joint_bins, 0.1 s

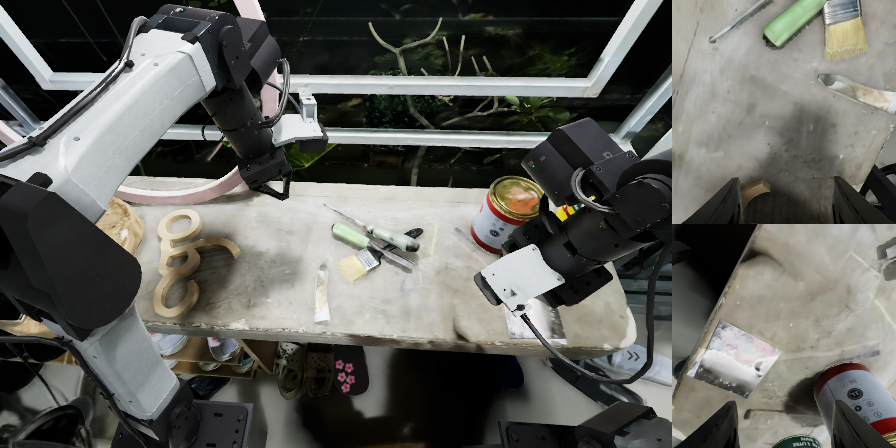R joints 27 72 69 -77 1 -96, 204 -200 187, 15 5 -99, 83 54 15, 47. L joints -17 106 109 -85 10 49, 341 166 216, 6 -20 -98, -92 -39 2, 46. Camera -17 33 629, 56 7 -83, 6 -100 -4

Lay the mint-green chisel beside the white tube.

119 125 127 127 127 124 124 126 133 134 125 127 132 117
